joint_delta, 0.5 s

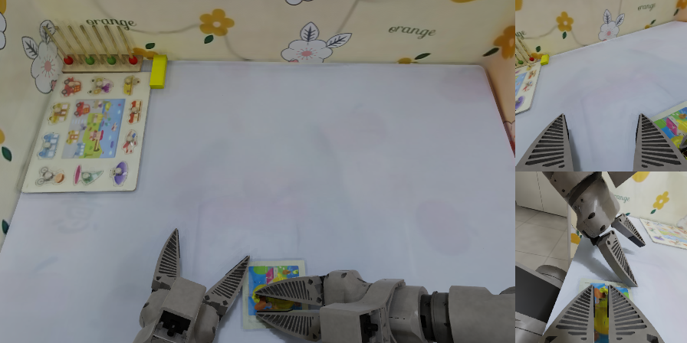R joints -26 -66 -76 -107 25 5 44, 257 -12 24, -1 78 -62, 96 18 22, 23. L joints 96 7 25 -141 6 63 15, 328 93 28, 81 -6 -59, -19 -97 -17, 119. Base. Camera 227 -5 591, 42 6 -91, 13 -99 0

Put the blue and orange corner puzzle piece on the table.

R506505501503507487511496 L497499501502500511499501 B500500500
